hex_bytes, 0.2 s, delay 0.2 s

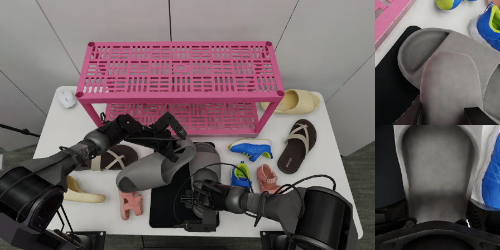R 73 815 141, 3 99 11, 100 -3 -1, 85. L -19 708 291, 65 75 9, 48 -32 -82, 23. Camera 866, 1 89 46, 100 -1 0

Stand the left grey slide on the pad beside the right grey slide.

8008008008008008008D58087FB803800800800FFF
